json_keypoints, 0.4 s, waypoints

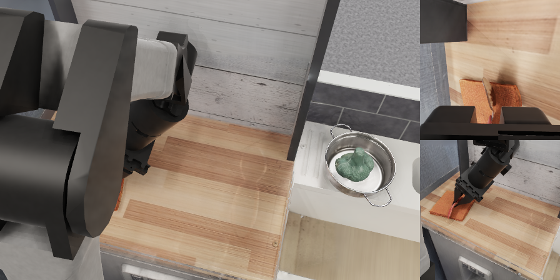R 271 117 23, 0 58 -81, 4 -81 -58, 3. Camera -12 -128 603, 55 14 -82, 25 -97 0
{"arm": {"points": [270.8, 47.7, 120.3, 270.8, 126.8, 29.3, 271.6, 107.9, 15.8]}}

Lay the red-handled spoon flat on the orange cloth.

{"arm": {"points": [270.8, 47.6, 122.0, 271.1, 133.4, 35.7, 272.7, 100.5, 12.4]}}
